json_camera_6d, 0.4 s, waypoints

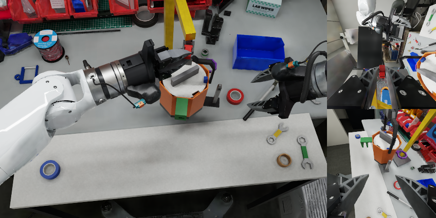R 222 -40 709, -61 14 78, 27 -89 36, 60. L 55 -124 629, 91 -37 18, 0 43 90, 12. Camera 899, 0 -44 -90
{"right": {"position": [0.222, -0.040, 0.709], "rotation": [-0.745, -0.432, -0.508, 0.268, -0.892, 0.365], "gripper": 0.060}, "left": {"position": [0.055, -0.124, 0.629], "rotation": [0.408, 0.822, -0.397, -0.001, 0.435, 0.900], "gripper": 0.012}}

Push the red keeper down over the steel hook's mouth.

{"right": {"position": [0.250, -0.004, 0.736], "rotation": [-0.749, -0.487, -0.449, 0.338, -0.864, 0.373], "gripper": 0.062}, "left": {"position": [0.055, -0.123, 0.632], "rotation": [0.433, 0.808, -0.399, 0.000, 0.442, 0.897], "gripper": 0.000}}
